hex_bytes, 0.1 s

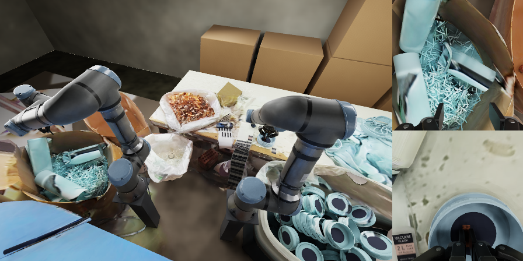R 474 928 761, 0 100 0, 90 0 -44, 9. L -839 780 707, -15 98 12, 59 -1 81, 62. Camera 952, 0 74 67, 100 0 0

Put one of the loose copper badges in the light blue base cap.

800800800800800800FF07F36D27B781B7F67894AA
